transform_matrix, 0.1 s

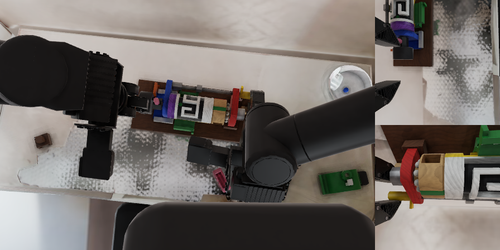R 373 -90 65, 78 -6 -62, 62 -2 78, 30. L 314 171 140, 18 -1 -98, 3 100 0, 58. Camera 135 36 855, 21 2 -98, 9 -100 0
right matrix: 0.059 0.623 0.780 0.373 0.998 -0.019 -0.060 -0.090 -0.023 0.782 -0.623 0.065; gripper: 0.030
left matrix: -0.983 0.033 0.180 0.314 0.032 0.999 -0.006 0.171 -0.180 0.000 -0.984 0.140; gripper: 0.058

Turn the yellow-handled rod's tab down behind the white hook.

right matrix: 0.058 0.623 0.780 0.374 0.998 -0.018 -0.060 -0.090 -0.024 0.782 -0.623 0.065; gripper: 0.000
left matrix: -0.983 0.033 0.181 0.314 0.033 0.999 -0.005 0.170 -0.181 0.001 -0.983 0.140
